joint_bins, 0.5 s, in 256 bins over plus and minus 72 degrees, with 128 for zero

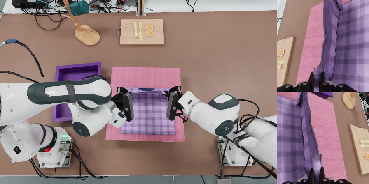R joints 10 -43 61 -171 -36 191 22, 207 -119 227, 61 43 -67, 77 -11 63, 12. L joints -50 -15 -20 -155 96 159 -66, 206 78 227, 61 -43 -67, -77 -11 -63, 12. Camera -87 23 1038, 35 1 -94, -1 -100 -1

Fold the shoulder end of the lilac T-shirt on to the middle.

128 127 128 128 128 128 128 0 128 128 128 128 128 128 128 0
